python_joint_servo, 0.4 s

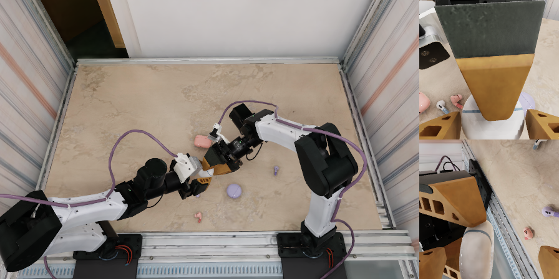R joints 31 107 66 -47 -66 4, 202 -4 125, -46 79 -41, 18 -36 -91, 72. L joints -51 68 17 30 10 2, 192 17 132, 44 -83 -35, -88 -47 1, 49. Camera -167 -7 962, 49 0 -87, -1 -100 -1
right.servo_j([0.544, 1.862, 1.160, -0.820, -1.159, 0.066])
right.gripper.move(0.072)
left.servo_j([-0.897, 1.191, 0.295, 0.526, 0.183, 0.029])
left.gripper.move(0.049)

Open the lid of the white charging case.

right.servo_j([0.547, 1.850, 1.155, -0.812, -1.163, 0.071])
left.servo_j([-0.900, 1.191, 0.295, 0.531, 0.183, 0.029])
left.gripper.move(0.006)
